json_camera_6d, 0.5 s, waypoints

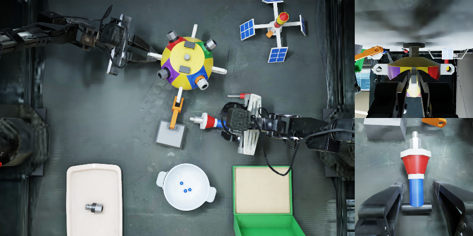R 118 11 884, -71 -6 70, 15 -99 7, 41. L -64 -164 861, 93 24 26, 23 -97 7, 8. Camera 907, -1 -8 -100
{"right": {"position": [0.118, 0.011, 0.884], "rotation": [-0.690, -0.155, -0.707, 0.151, -0.986, 0.068], "gripper": 0.041}, "left": {"position": [-0.064, -0.164, 0.861], "rotation": [-0.273, 0.005, 0.962, 0.231, -0.970, 0.070], "gripper": 0.008}}

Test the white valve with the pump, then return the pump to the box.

{"right": {"position": [0.118, 0.015, 0.889], "rotation": [-0.699, -0.148, -0.699, 0.146, -0.987, 0.063], "gripper": 0.030}, "left": {"position": [-0.065, -0.163, 0.861], "rotation": [-0.272, 0.000, 0.962, 0.235, -0.970, 0.067], "gripper": 0.000}}
